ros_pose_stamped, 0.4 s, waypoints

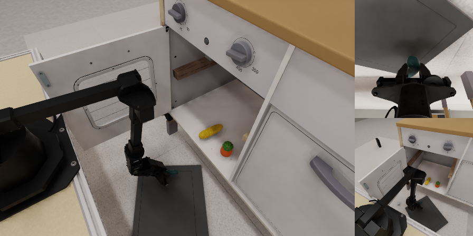R 289 -18 56, 56 -4 -83, 5 100 -1, 21. Camera 151 -314 742, 35 54 -76, 84 -54 0
pose: {position: {x: 0.2895, y: -0.0175, z: 0.0561}, orientation: {x: 0.023, y: 0.956, z: -0.014, w: 0.293}}
gripper: {position: 0.0209}

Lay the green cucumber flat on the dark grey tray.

pose: {position: {x: 0.2837, y: -0.0192, z: 0.0356}, orientation: {x: 0.031, y: 0.954, z: -0.008, w: 0.297}}
gripper: {position: 0.0154}
